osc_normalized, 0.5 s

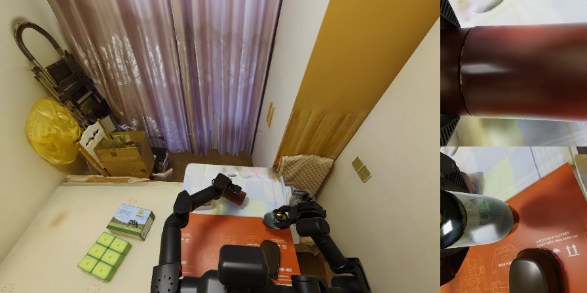R 396 -250 196, 20 54 -82, -94 34 0, 76. L 643 80 71, 38 9 -92, -85 42 -31, 108. Camera -58 56 1237, 70 4 -72, 6 -100 0

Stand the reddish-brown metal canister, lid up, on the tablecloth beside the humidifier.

[0.000, 0.000, 0.000, 0.000, 0.000, 0.000, 0.34, 0.107, -0.157, 0.187, 0.154, -0.347, -0.331, -0.25]
